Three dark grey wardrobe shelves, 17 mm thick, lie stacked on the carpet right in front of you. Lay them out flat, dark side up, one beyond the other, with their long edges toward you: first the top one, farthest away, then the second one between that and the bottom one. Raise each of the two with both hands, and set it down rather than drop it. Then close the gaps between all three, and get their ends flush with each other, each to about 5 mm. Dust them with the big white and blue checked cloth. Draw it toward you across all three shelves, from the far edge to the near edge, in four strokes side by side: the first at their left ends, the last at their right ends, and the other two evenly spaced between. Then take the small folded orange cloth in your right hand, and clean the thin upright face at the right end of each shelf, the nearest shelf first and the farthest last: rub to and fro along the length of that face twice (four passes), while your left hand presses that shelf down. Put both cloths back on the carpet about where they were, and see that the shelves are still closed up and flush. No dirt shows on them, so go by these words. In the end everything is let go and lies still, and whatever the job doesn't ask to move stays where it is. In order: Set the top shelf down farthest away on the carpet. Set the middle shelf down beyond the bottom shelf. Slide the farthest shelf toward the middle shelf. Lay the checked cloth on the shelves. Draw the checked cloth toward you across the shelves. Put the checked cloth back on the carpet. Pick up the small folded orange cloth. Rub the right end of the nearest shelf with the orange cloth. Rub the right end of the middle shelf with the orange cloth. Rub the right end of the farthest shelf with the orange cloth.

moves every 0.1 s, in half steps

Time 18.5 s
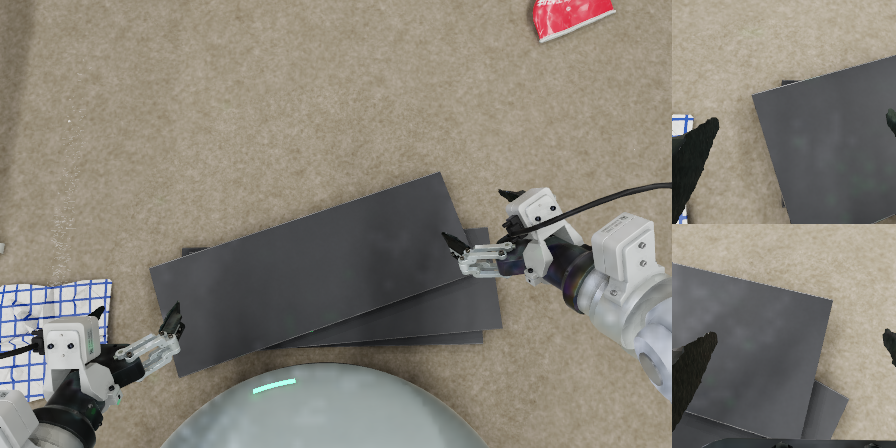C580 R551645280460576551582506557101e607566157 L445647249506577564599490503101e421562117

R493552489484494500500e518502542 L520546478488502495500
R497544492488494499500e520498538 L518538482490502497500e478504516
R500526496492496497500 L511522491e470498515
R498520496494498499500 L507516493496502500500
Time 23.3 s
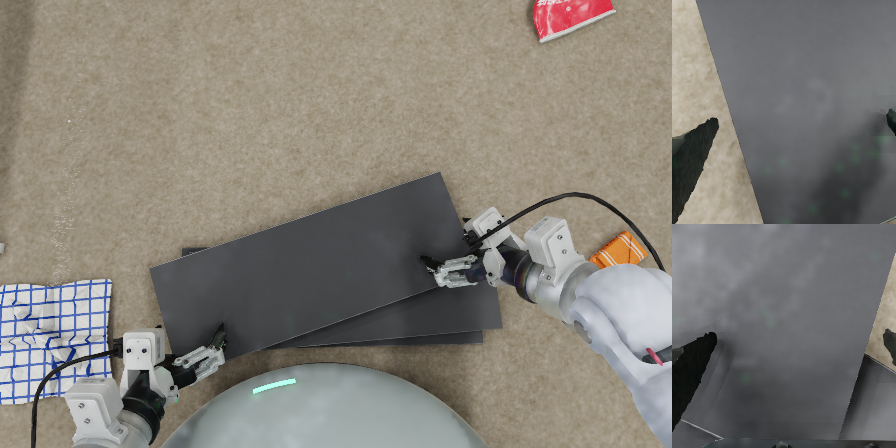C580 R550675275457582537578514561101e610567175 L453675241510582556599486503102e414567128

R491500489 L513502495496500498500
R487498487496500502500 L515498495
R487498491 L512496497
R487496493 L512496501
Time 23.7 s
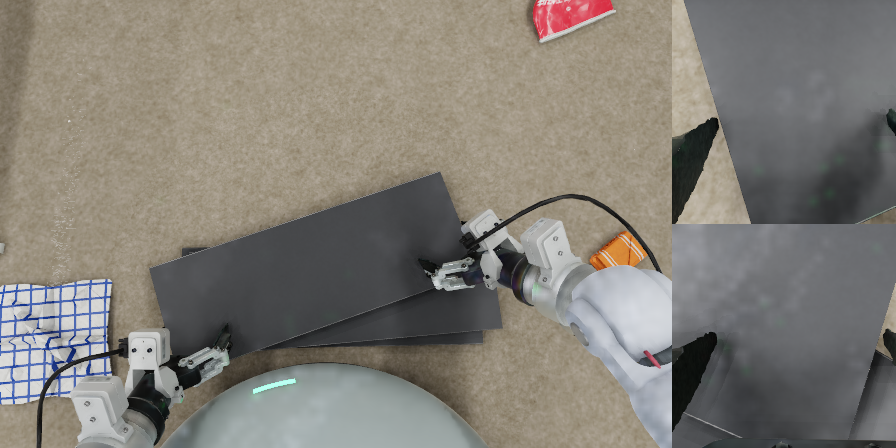C580 R549675274457583535578515560101e610567174 L454675240511583555599485503102e415567128

R481494492500500504500 L516494506502500496500
R477496492 L519494510
R475496492499500506500e506496505 L525492510
R469492489497500508500e506496505 L533490511503500494500
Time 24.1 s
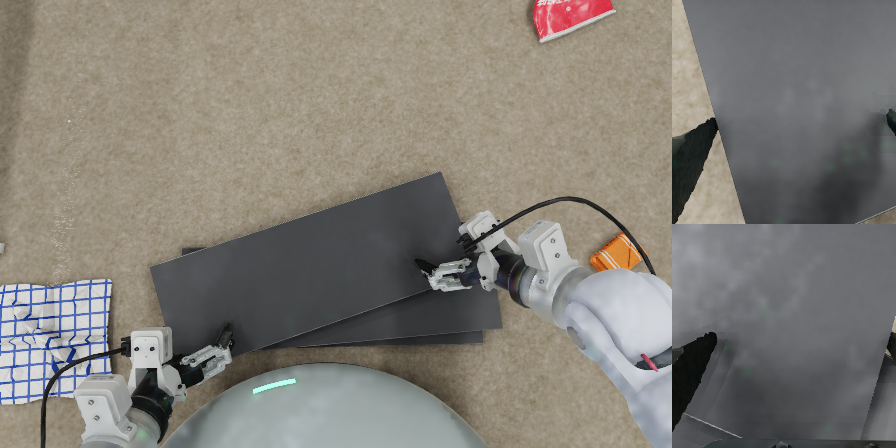C580 R548675274457583536579515559101e611567174 L455675241510583555599486504102e416568128

R463476484497496508500 L537474510503502492500
R455460484497496508500 L543458510503502490500
R455444492499498510500 L541440516505502490500
R452434497501498512500 L536430526507502493500
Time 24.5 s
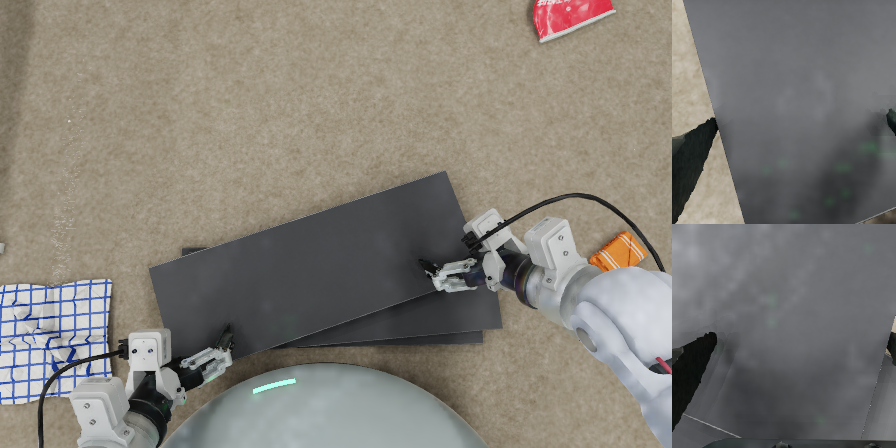C580 R548670273459584536580515558101e613565174 L456670241510583554599486504102e415567127

R453434506501498510500 L536428540505504492500e481498512
R456436514501498510500e519486514 L537430552505506490500e475504526
R457448530501500512500e513492529 L537442574507510491500
R458464540501500510500 L540458582505510488500
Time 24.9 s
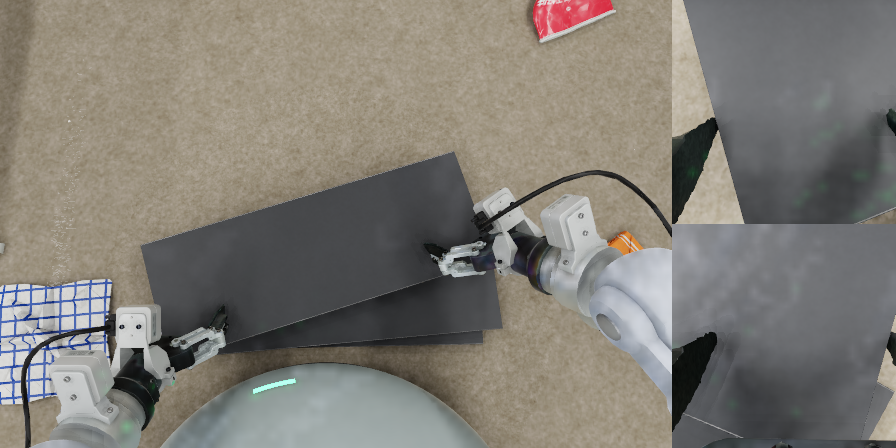C580 R549661280459583537582515556101e616563176 L455663250511584554599486502102e411568133

R455476526499500510500 L540468564505508488500
R453486526499500512500 L540478562505508490500e482518557
R453492534499502512500e490510537 L544488569503510490500e477520572
R450492537499502512500e492508543 L541486578505510490500
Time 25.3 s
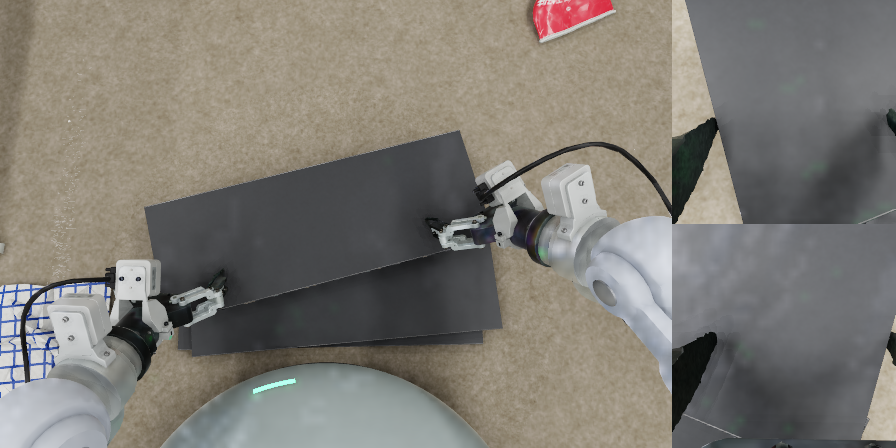C580 R550661287461584539584515553101e614564181 L455662261513583554599486498102e408572143

R450492537499500512500 L543490574503510490500
R454492542499502512500 L551492573501512488500
R452490542501502512500 L549488573503510488500e482510581
R448490541501502512500e486508541 L547488573503510488500e478504584
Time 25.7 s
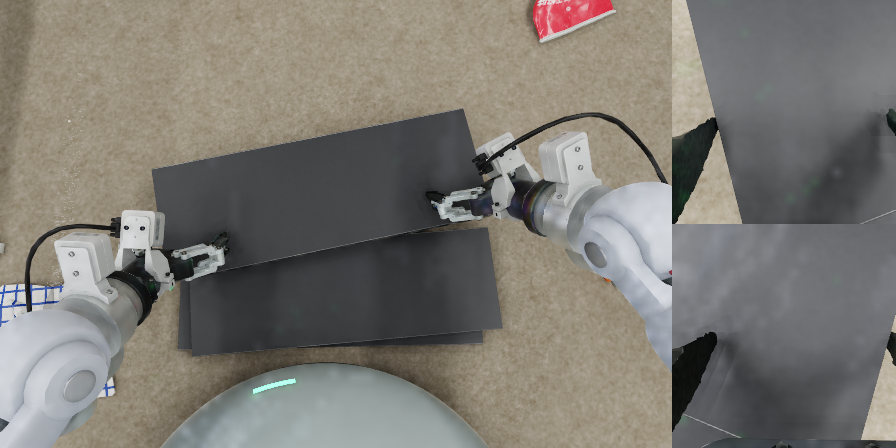C580 R551662297463583541586514549101e612566188 L455663275515583554599486494102e407575157

R446492541499502512500e485506547 L547490575503512490500
R448490543501500512500 L549490573503512488500
R449490545501500512500 L554490569503512488500e496502578
R447492545501502512500 L553492571501512488500e494496586
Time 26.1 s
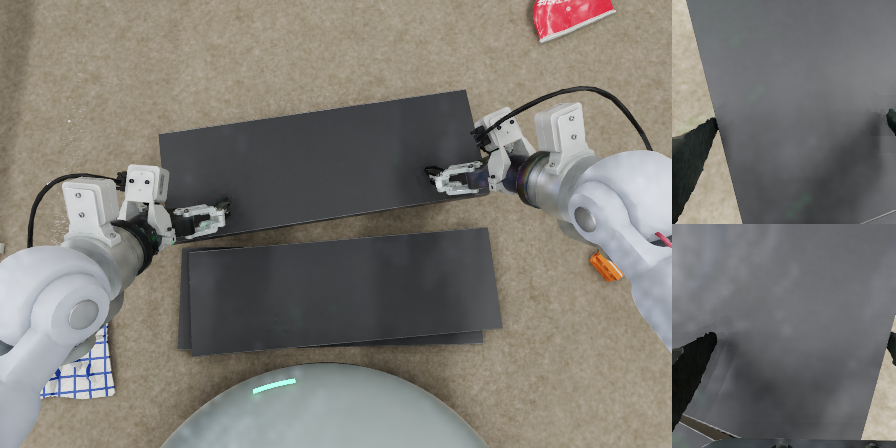C580 R552664307465583543589515544101e609567197 L455665291518583553598486489102e405575174

R445490545501500512500 L551488571503512488500
R443490545501500512500e481500548 L551488573503512488500
R447490547501502512500e483496553 L555490574501512490500
R449488547501500510500 L557488572501512488500e508488583
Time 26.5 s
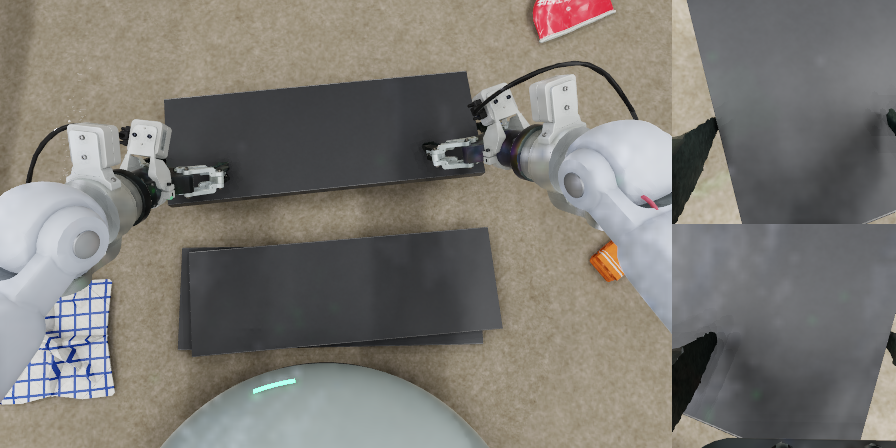C580 R552666317467583544590515540101e606568205 L454666306521583552598485485102e405574188

R447490549501500510500 L557490572503512488500e508482583
R441494551503502512500 L553496571503512490500
R440494538503500512500 L553494555503508490500
R444500537501498512500e476498542 L557498552503510488500
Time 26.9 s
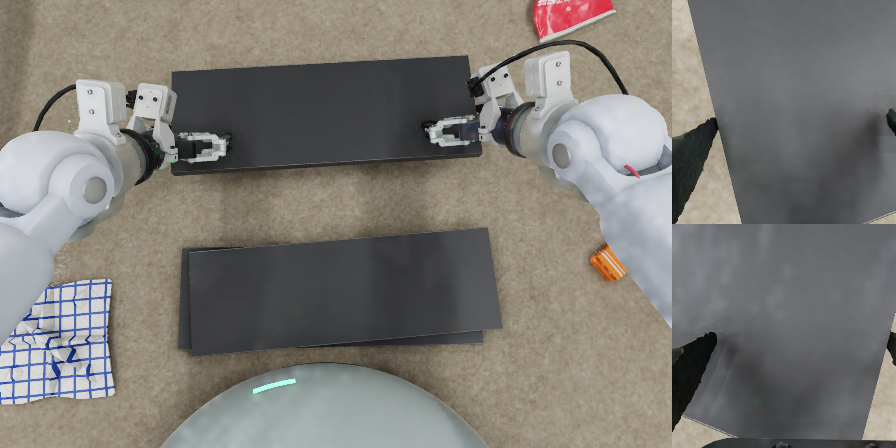C580 R552668325468583545592515536101e600568212 L454668318523583551597485481102e408571202

R444506541501498512500e469496549 L559508558501512488500e531486571
R443508547503500510500 L558508568503510490500e538482580
R441510547503500512500 L556508568503510490500
R440512542503500512500 L557514558501510490500
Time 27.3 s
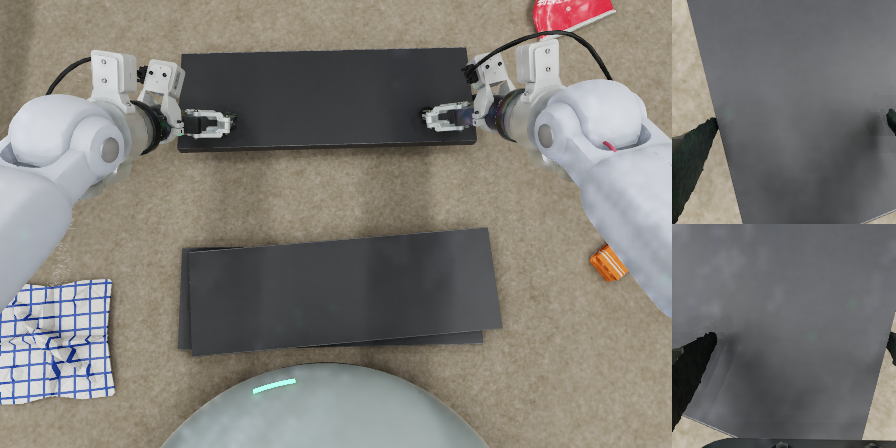C580 R553674333470583547593516532101e595568221 L455674329525583550596485477102e414568216

R442512543503500510500 L557514556503510490500
R439514530503496510500 L555516537503508490500
R438514518503494512500 L554516519501506490500
R439510508501494510500 L557510510501506490500
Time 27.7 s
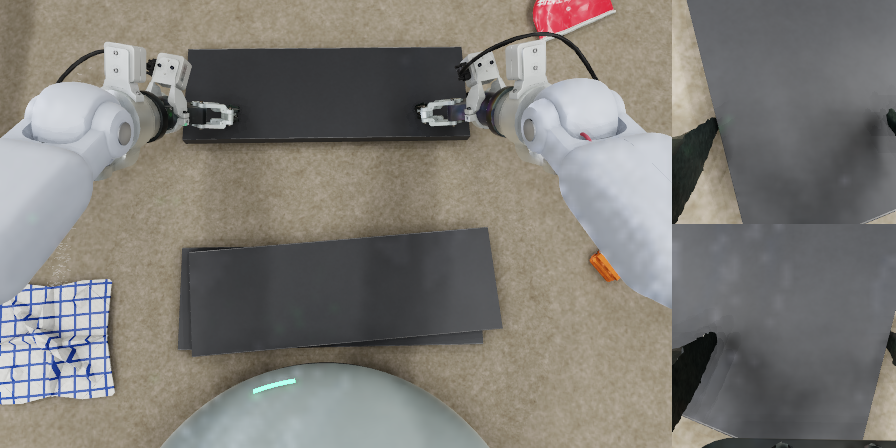C580 R553680337470583547594516531101e588568226 L454680334526583549596485476102e423566224

R443502509501496510500 L559502510503506490500
R447494513503496510500 L553496513505506490500
R451496509503494508500 L549496509503506490500
R465496509503494506500 L537494508503506494500
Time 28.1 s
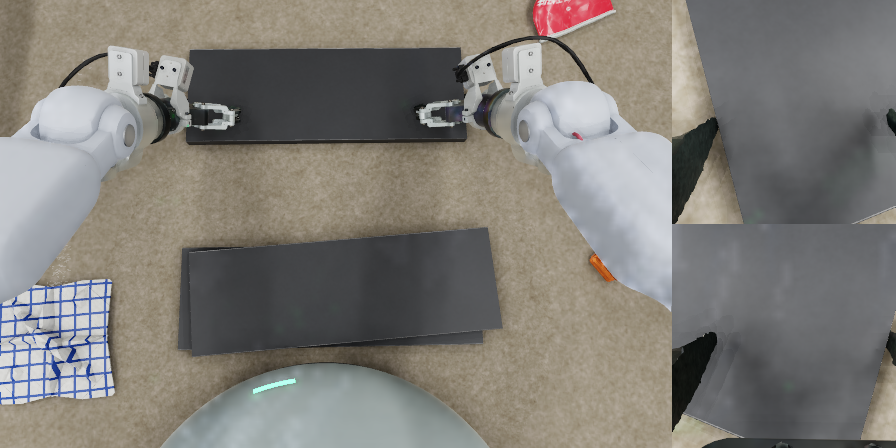C580 R553683338470583547594516531101e585568229 L454683335527583549596484475102e427566227

R478498504502494504500 L524498502502506496500
R492500501502496500500 L512500501502506498500
R504500500500498498500 L498500500500504502500
R512494501 L490492501
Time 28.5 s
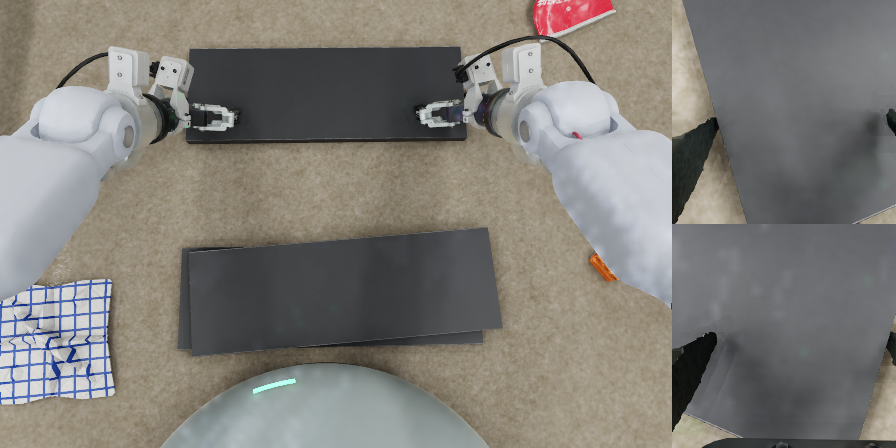C580 R553683338469583547593516533101e585568229 L454683335527583549595485473102e427565227

R518488502500498498500 L484486502500502502500
R518488504 L486488503
R506476501 L496476502
R502464498 L500462500
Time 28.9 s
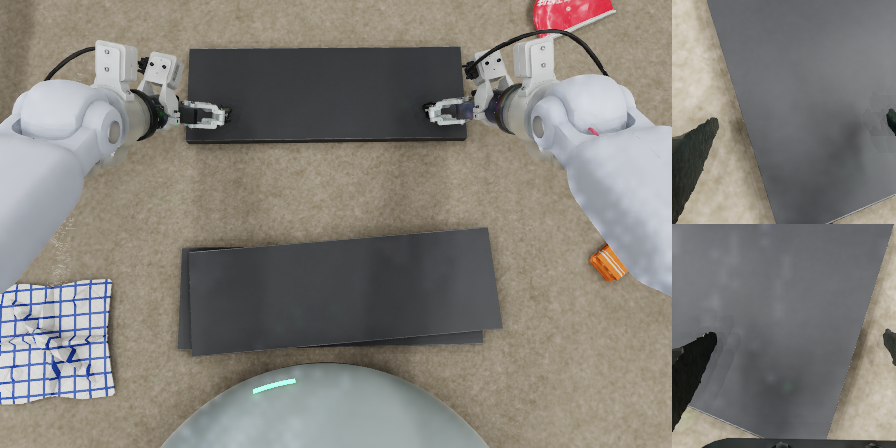C580 R556680338470583547593514534101e588567228 L450680335526584548595486473102e423565226

R500470502 L504470504
R496488502 L514484505
R494500497 L512496501
L504498500
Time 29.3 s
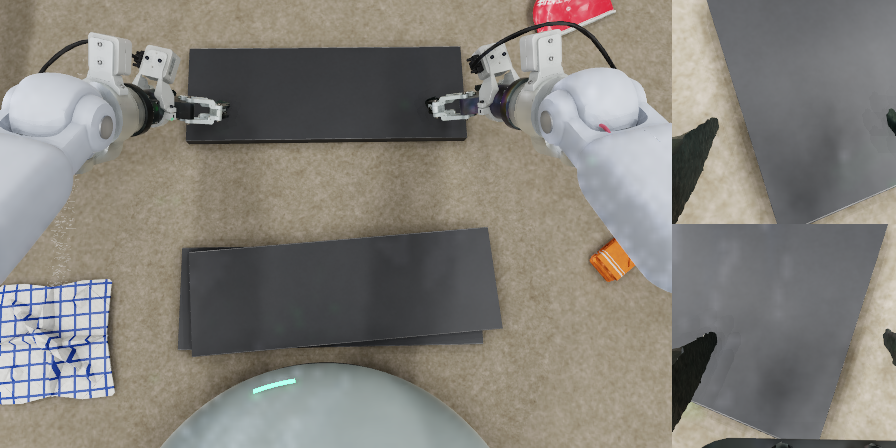C580 R557677339470583547593514534101e590567227 L451677335527583549595486472102e420565224

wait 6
R502486476 L504486474500498502500
R507472452 L507472446
R510468443 L520466438
R506470440502496498500 L528462442
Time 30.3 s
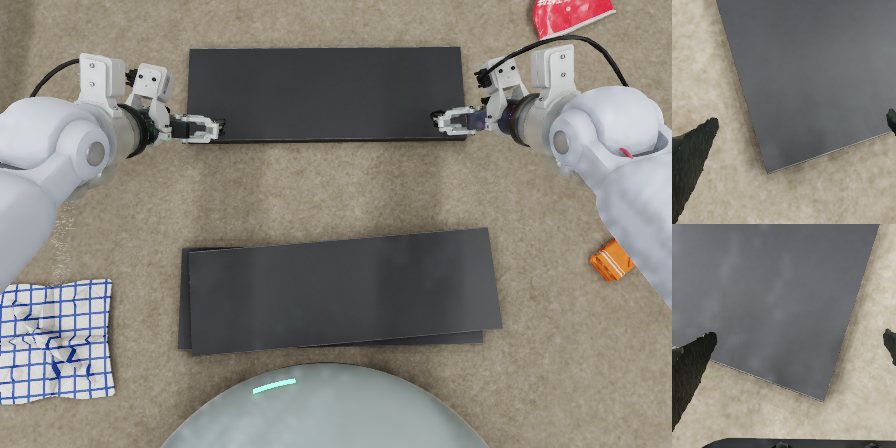C580 R558672330470583547593514534101e599567217 L451673325525584549596487474102e409567213

R502470438 L526464440502500496500
R504474438 L518470437
R504480438 L520478436
R506488434e548476456 L518482433e458490454
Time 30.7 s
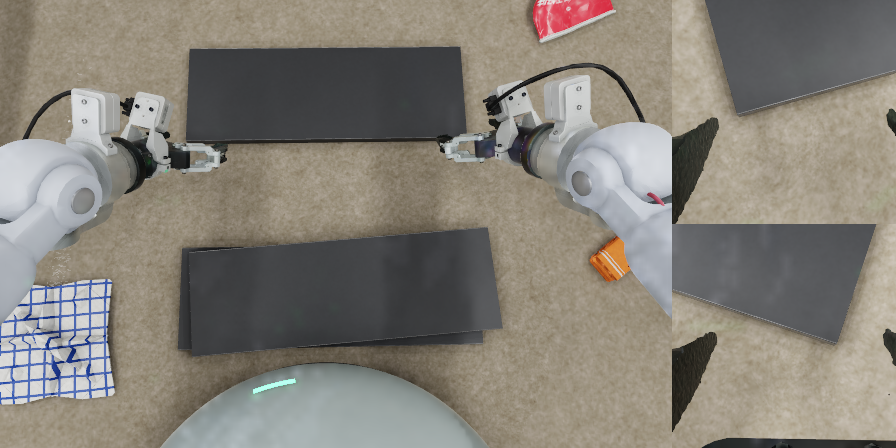C580 R559668318470583548593514534101e608565205 L453668312525583549596486475102e401568200

R507492432500496500500e548472462 L515488433e460486458
R507494430 L515490431502500500500
R505496430 L517492429
R505496432 L517494429
